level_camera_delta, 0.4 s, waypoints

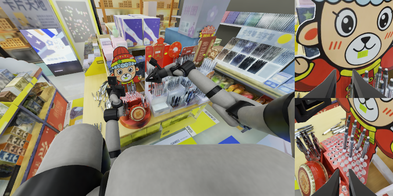R 6 345 515, -84 53 10, 13 1 99, 11. L -179 365 498, -3 -1 100, 100 0 3, 18. Base. Camera 676, 1 71 71, 100 -2 0

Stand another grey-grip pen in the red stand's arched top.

R500500500500500500501 L422540473472487497501 B500500500
